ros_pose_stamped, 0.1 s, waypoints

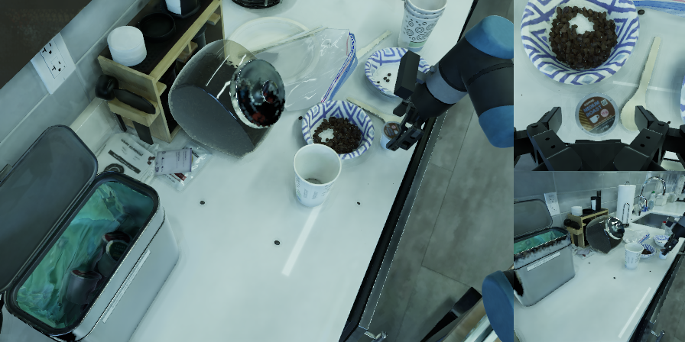R 449 -27 49, 26 16 -95, 53 -85 0, 85. Camera 194 566 834, 40 -34 -85, -65 -76 0
pose: {position: {x: 0.4489, y: -0.0272, z: 0.0485}, orientation: {x: -0.949, y: -0.272, z: -0.151, w: 0.043}}
gripper: {position: 0.0845}

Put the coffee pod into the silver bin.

pose: {position: {x: 0.4489, y: -0.0265, z: 0.0446}, orientation: {x: -0.949, y: -0.273, z: -0.151, w: 0.042}}
gripper: {position: 0.0446}
